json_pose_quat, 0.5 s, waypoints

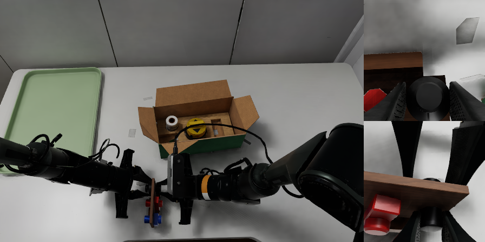R 208 45 41, 17 80 -57, 96 -2 26, 16. L 209 79 39, 0 -69 -72, 100 -2 2, 32. Camera -1 -2 698, 53 -1 -85, -2 -100 0
{"right": {"position": [0.208, 0.045, 0.041], "rotation": [0.228, -0.591, -0.662, -0.401], "gripper": 0.016}, "left": {"position": [0.209, 0.079, 0.039], "rotation": [0.269, 0.667, 0.645, -0.259], "gripper": 0.032}}

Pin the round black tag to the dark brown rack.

{"right": {"position": [0.208, 0.054, 0.043], "rotation": [0.230, -0.584, -0.664, -0.406], "gripper": 0.000}, "left": {"position": [0.208, 0.072, 0.040], "rotation": [0.272, 0.663, 0.644, -0.267], "gripper": 0.021}}
